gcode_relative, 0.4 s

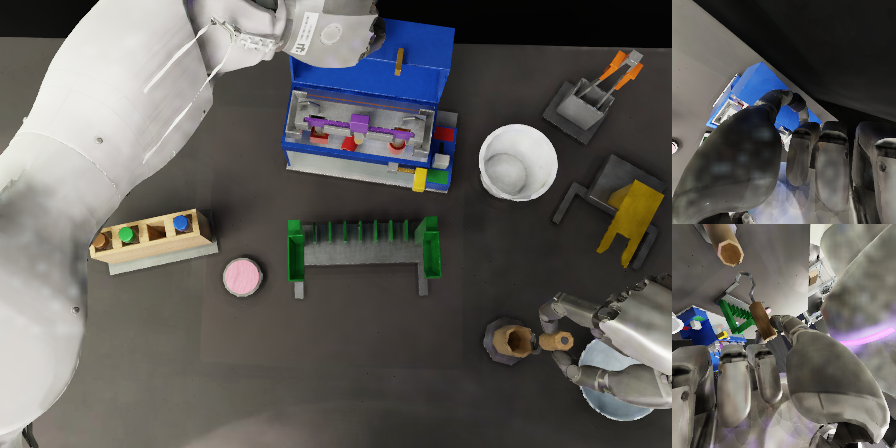R 298 -210 202, -8 56 -82, -97 -24 -6, 15, tips -49 -76 196, -47 -98 196, -29 -70 100, -9 -76 95, 8 -85 85. L 647 15 209, 65 -15 -74, -9 -99 12, 18, tips -44 83 192, -42 109 192, -23 78 97, -4 79 91, 17 85 83. Camera 302 11 866, 16 1 -99, 4 -100 -1

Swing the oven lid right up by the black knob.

T1 G91 G1 X0.0 Y0.0 Z0.0 A0.0 B0.0 C0.0 S0.0
T2 G91 G1 X3.0 Y-0.5 Z-1.9 A-0.2 B-0.4 C-0.1 S11.9
